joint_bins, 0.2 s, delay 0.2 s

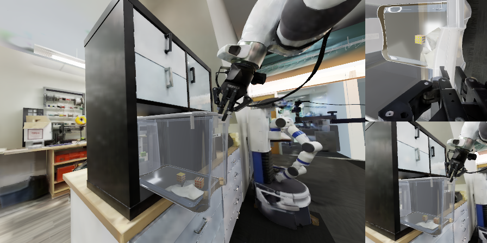R joints 4 -20 -1 -133 -7 141 -79, 558 20 271, 47 -5 -88, -88 6 -48, 16. Camera 442 428 243, 57 -82 4, -82 -57 -6

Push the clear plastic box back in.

127 142 128 145 130 124 125 1
